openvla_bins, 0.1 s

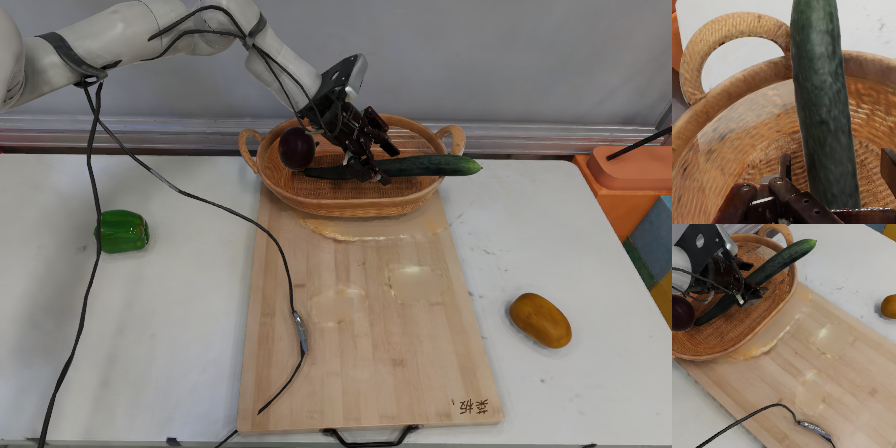R 103 -107 828, 71 52 48, -28 83 -48, 67. Camera 629, 1 -67 -74

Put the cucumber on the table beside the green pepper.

129 128 128 128 128 129 74
